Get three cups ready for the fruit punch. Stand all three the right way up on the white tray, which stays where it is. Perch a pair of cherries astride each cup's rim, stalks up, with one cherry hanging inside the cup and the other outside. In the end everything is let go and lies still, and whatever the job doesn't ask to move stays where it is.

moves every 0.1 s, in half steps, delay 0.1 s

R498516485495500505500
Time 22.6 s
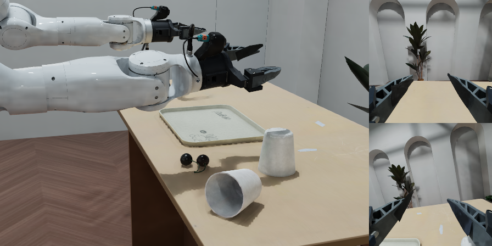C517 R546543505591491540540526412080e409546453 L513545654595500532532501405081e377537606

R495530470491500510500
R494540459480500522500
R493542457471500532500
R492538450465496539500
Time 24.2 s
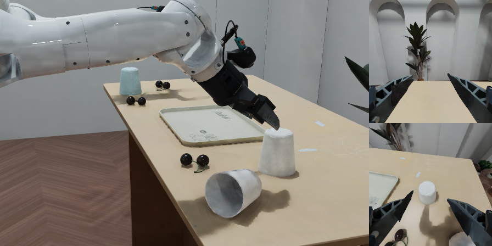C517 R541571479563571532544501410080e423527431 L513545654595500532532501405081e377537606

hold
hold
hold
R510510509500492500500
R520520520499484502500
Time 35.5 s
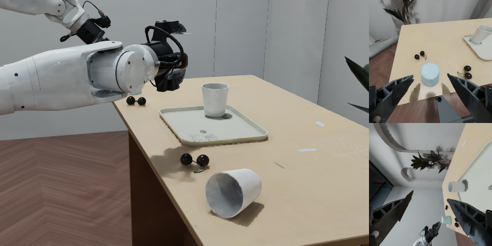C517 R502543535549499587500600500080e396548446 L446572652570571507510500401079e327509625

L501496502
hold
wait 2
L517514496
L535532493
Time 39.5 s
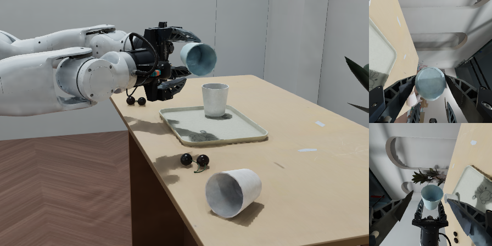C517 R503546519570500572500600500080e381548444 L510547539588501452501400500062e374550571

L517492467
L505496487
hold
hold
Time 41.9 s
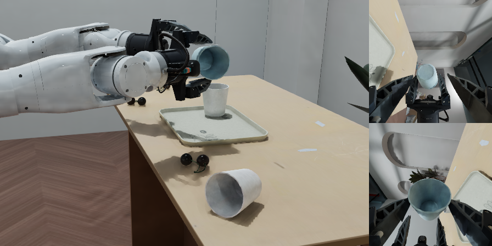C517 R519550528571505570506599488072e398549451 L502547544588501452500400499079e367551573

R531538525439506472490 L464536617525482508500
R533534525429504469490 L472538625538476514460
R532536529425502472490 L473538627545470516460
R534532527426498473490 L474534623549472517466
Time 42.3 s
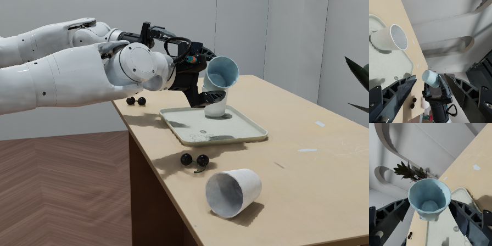C517 R525560533576524560523577440072e407546451 L496554569594518470511404475046e358551580

R532532529428494475490 L473536621548474521486
R531534525429492480490 L476532624550476523495
R530530526432488482490 L477534622549476525500
R529528522438488486490 L478532624549478527500
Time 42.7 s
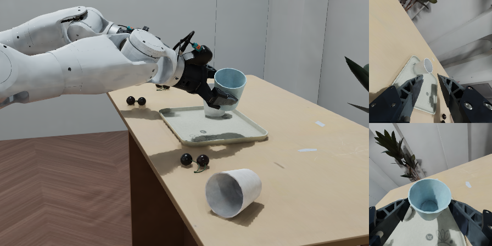C517 R530568538578539549535539415072e417542453 L491562591592539494531419450032e354549587

R528528520443488487490 L479530623546482530500
R523538523459490491490 L481530623545484532500
R522548520472492495490 L481532623545484534500
R512550511488496499490 L479534621544484538500
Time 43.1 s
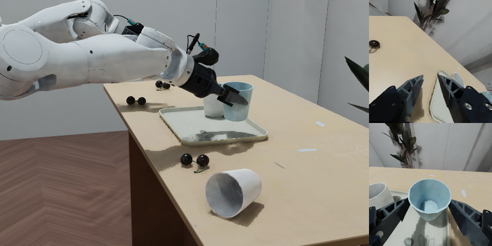C517 R535576542578549539543503410072e426538458 L486569616580556522554449433032e358546595

R505542503 L479534621543486540500
R501534498 L482532619536488538500
R498526499 L479532621530488535500
R498514499 L482530611523492524500
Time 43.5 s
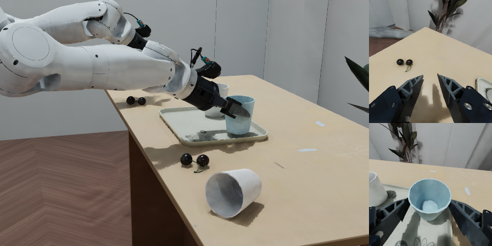C517 R536584542578549538544500410072e428537462 L481577643557566549571490430032e366542603

R498506499 L482530601514496518500
L485534573508498510500
L489536549
L494524521
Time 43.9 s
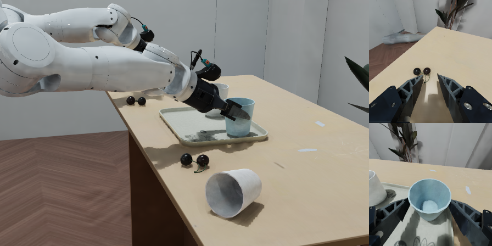C517 R536584542578550538544500410072e428537462 L479583657552567554572499431032e369538607

L495508511
L499498504
L499500504
L499498504
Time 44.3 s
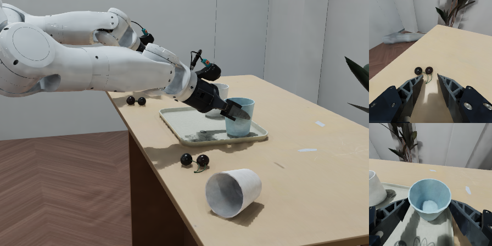C517 R536584542578550538544500410072e428537462 L479585659551567554572500431032e369538608

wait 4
R500502500500500500514
R500502500500500500509
R478488490498500499507
R458470479
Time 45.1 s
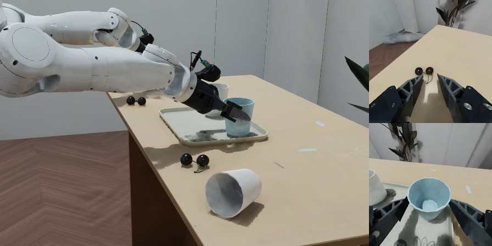C517 R535584542578550538544500410079e427538460 L479585659551567554572500431032e369538608

R438454461499500502500
R429446447499498504500
R451444417492492506500
R477448389487490509500
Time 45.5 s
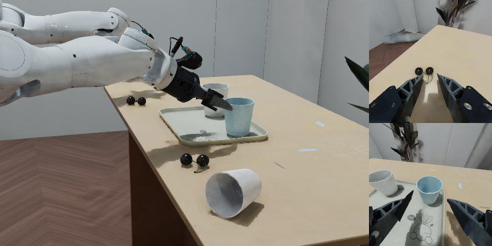C517 R521575532574555540547500412080e421537445 L479585659551567554572500431032e369538608

R500460366484488512500
R501476362481484516500
R505484355479484515500
R508484357480484513500
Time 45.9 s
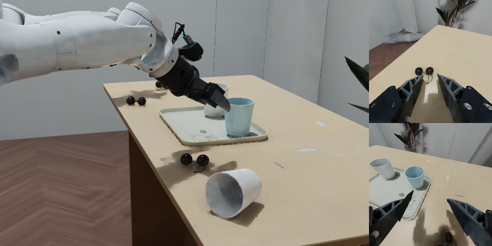C517 R519571506561568541558497419080e419524426 L478585659551567554572500431032e369538608

R508488356481484516500
R507492353481484516500
R509492352481484516500
R508494356483482516500
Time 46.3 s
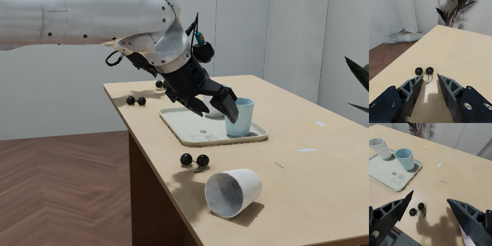C517 R518571483547578541569497427080e420510415 L478585659551567554572500431032e369538608

R510494358486482515500
R510494358486484515500
R509496368491488510500
R510498381494492507500
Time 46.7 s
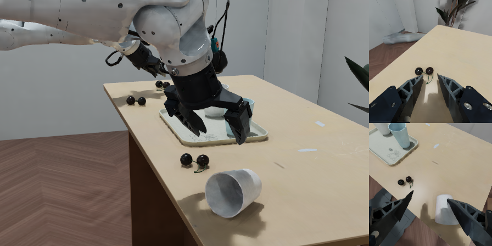C517 R517572452529587539580500440080e421500412 L478585659551567554572500431032e369538608

R507506401495498503500
R507506423
R502504459
R502500484
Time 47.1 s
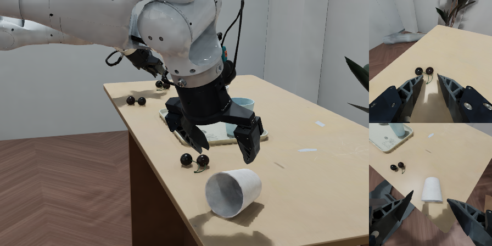C517 R518574436527589537580500440080e422499412 L478585659551567554572500431032e369538608

R504496501
R504496501
R502496501
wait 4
R507518504
R512538509
R513558520
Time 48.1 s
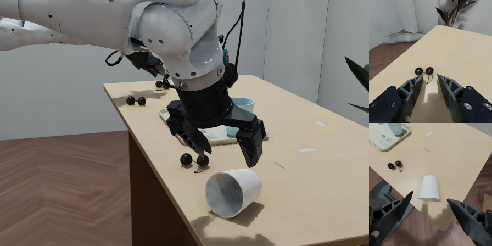C517 R519576437528589537580499440080e424501413 L478585659551567554572500431032e369538608

R514564524
R512562526
R512556524
R510542519
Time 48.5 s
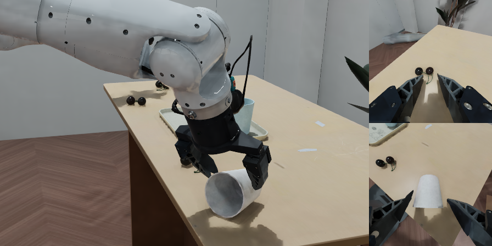C517 R522588440528589537580499441080e428506419 L478585659551567554572500431032e369538608

R508530517
R506516510501500502468
R502506507501500502468
R501500502500500500478
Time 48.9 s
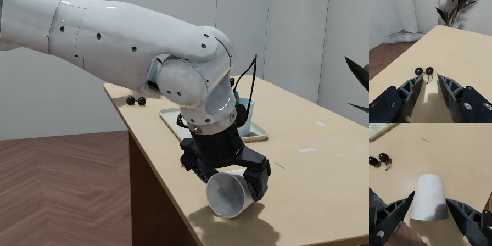C517 R523591442527589537580500440071e430508422 L478585659551567554572500431032e369538608

R499502502500500500478
R499502502500500500478
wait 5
R500478500
R498454499
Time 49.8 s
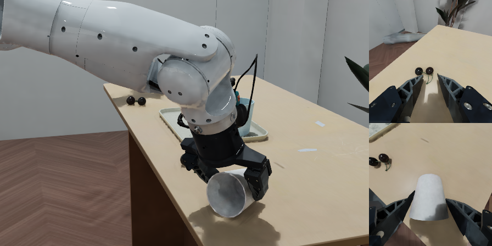C517 R523591443527589537580500441071e430508422 L478585659551567554572500431032e369538608

R498440522499494496490
R498440547496488491490
R492460580493472480490
R486478595489460472490
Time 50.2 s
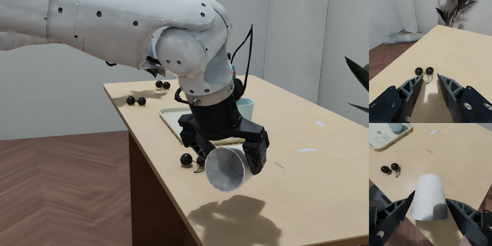C517 R523580452530588537585492448071e427504417 L478585659551567554572500431032e369538608

R480490602480446464490
R480492602476438459490
R477494604474436458490
R480494602472436458490
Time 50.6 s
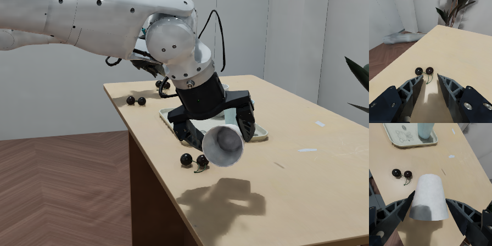C517 R520579472541584536591460491071e424504415 L478585659551567554572500431032e369538608

R480494602470438457490
R481494607470438457490
R479494612468440457490
R482492611466442456490
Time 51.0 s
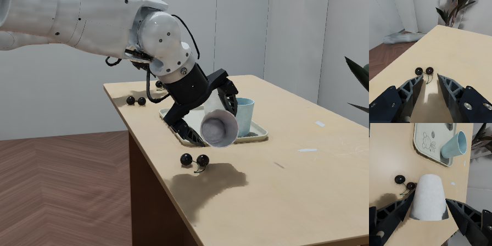C517 R517578491551578536567438540071e426505417 L478585659551567554572500431032e369538608

R481492613462442457490
R482492611460444456490
R479494612460444456490
R480494610457446458490
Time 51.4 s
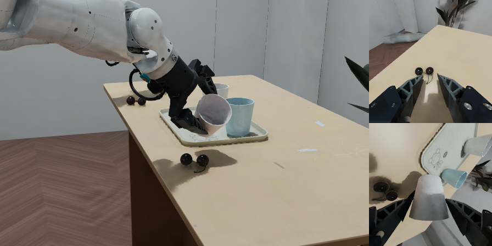C517 R515577509560571536527440575071e431508424 L478585659551567554572500431032e369538608

R482496611455448459490
R484494611453450457490
R485496608455456459490
R483498605456460464490
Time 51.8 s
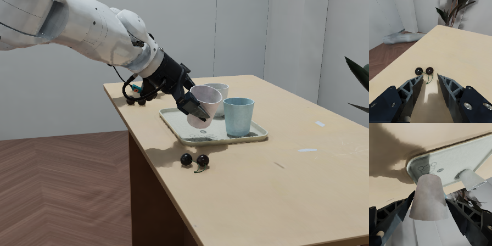C517 R512577530569563536481468593071e439511436 L478585659551567554572500431032e369538608

R485498606464468470490e529516586
R485500606471476476490e522518590
R485514589483486487490
R487524573493492494490
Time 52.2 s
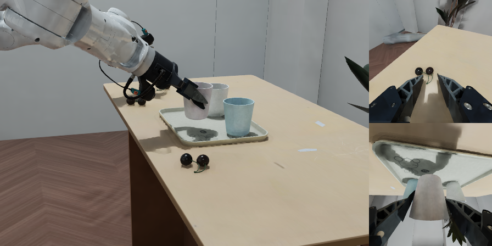C517 R509578550573558535458497591071e445514452 L478585659551567554572500431032e369538608

R497532536
R497540512
R499534498
R500526500
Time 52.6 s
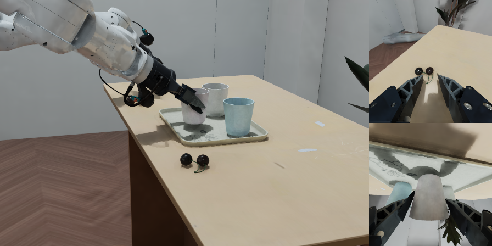C517 R508584557574557536456499590071e445517461 L478585659551567554572500431032e369538608

R500512500
R500504500
R499504498
R499504498
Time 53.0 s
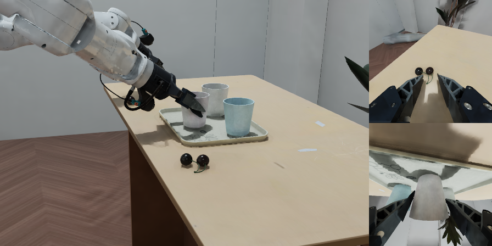C517 R508585557574557536456499590071e445518461 L478585659551567554572500431032e369538608

R499504498
R499504498
R499504498
R499504498
R499504498498500499514 L505516505
R498504499498500499511 L512530511
R486494492500500500508 L512542509
R476476490 L511546507
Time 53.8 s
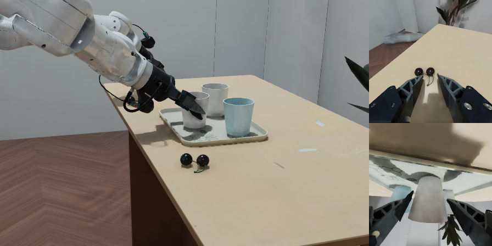C517 R507586556574557536456500590080e445518460 L480589661551566554572501431032e371538608

R467466483 L507542504
R462460480 L504534501
R465462483 L503522497
R471466484 L503518497
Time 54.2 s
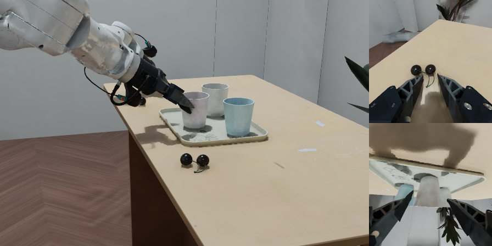C517 R499580553574557536456500590080e444517455 L481596662551567554573501431032e373537607

R486478490 L503510497498502499468
R499490498 L503504497498502499468
R504494499 L501502498500500500482
R504494499 L499502498500500500484
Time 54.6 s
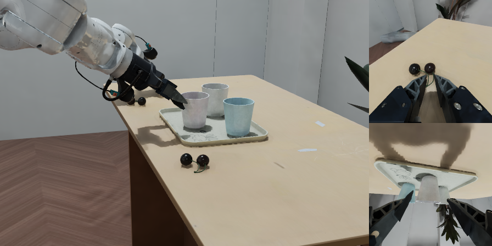C517 R496578552573557536456500590080e444516453 L481597662551567554572500431016e373538607

R504494499 L499504498500500500484
R504494499 L501502498500500500484
R504494501
R502496501
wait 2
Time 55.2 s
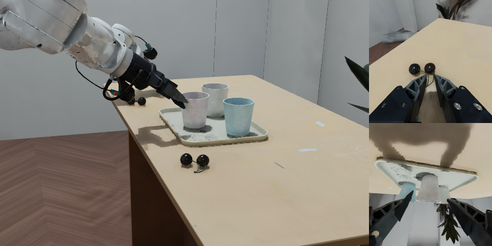C517 R497578552574557536456500590080e444515452 L481597662551567554572500431016e373538607

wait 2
R504478486503502503500 L501482498
R505458472507504506500 L501462498
R511442459521510514500 L505434495497500495490
R508442453534514521500 L508418492494496492490
R511444441547522533500 L523426458478490482490
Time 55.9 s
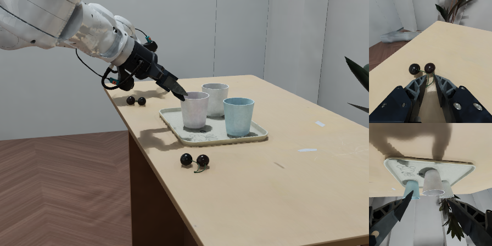C517 R498567545570559540463482591080e442512442 L481587660551568553573498431016e373538606

R511450435557528544500 L539440428464486472490
R516456423559534550500 L547454405443478467490
R516464415558534554500 L548458401430472461490
R517476409555536558500 L553454400423468463490
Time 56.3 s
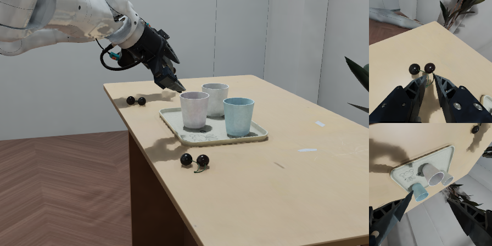C517 R499559534558562552492441580080e434507426 L488579644559572537577464447016e376542598

R518486406555538560500 L551456400417466468490
R519500404550538563500 L555454399414464474490
R519510402545536567500 L553458398412466481490
R520518406542536569500 L554460394412466490490
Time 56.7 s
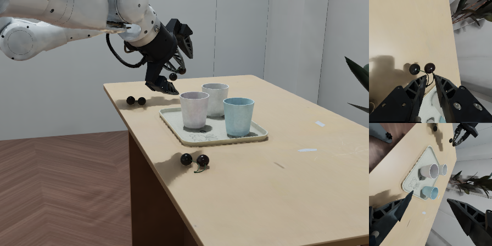C517 R500556516541563566549424542080e423501413 L500571620568573504573432508016e389543581

R522522407540538570500 L554462396410466495490
R517538411535536573500 L554462394410470504490
R517548418532536574500 L551464398413472510490
R513562433527534573500 L552462404422476513490
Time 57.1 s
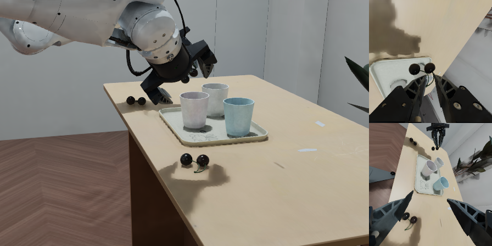C517 R503562499525561575590457505080e421501412 L510565597569568474566458563016e402537571

R511570449523530570500 L546468411432480515490
R508576461517522554500e521552538 L542474418451486512490e525476490
R507580465511516538500e519552540 L539478421469492508490e515484491
R504572478507510522500 L522510454486496507490
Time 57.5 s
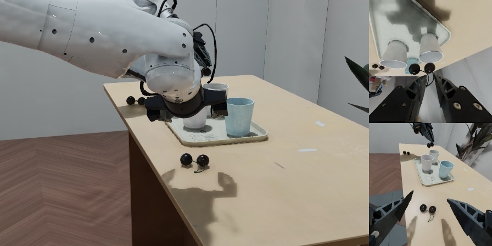C517 R505576489513559579599496487080e424508417 L518560580566561457560492580016e409531567

R504564486504506509500 L512530478493498502490
R501538496 L503524497
R496520501 L499508502
R497504503 L500498506
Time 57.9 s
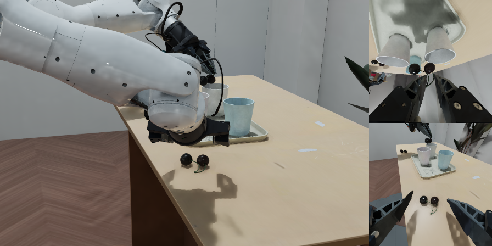C517 R506583487513559580599500484080e426512421 L520564576565561455560495580016e409530566

R497502503 L500498506
R498504501 L500498506
R498504501 L501498504
hold
hold
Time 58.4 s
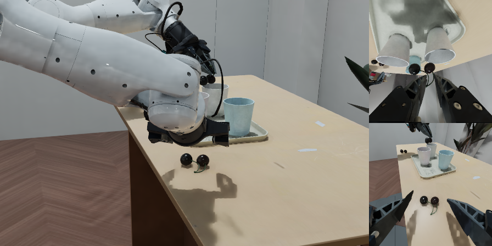C517 R505584487513559580599500484080e426512421 L520564576566561455559495580016e409530566

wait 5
L500516500503502497490
L500530500505506495490
L497540497
L496534499
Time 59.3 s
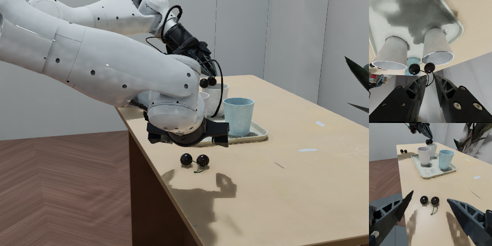C517 R505584487513559580599500484080e426513421 L521568577566560455561491579016e409531567

L497528497
L497524497e490510514
L497516497500500500519e490510514
L494514500503500503519
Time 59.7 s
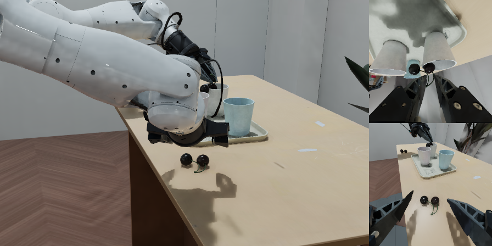C517 R505584487513559580599500484080e426513421 L521571577567559455561492579017e408531569

L497508497501502502515
L499504498
L499504498
L499502496
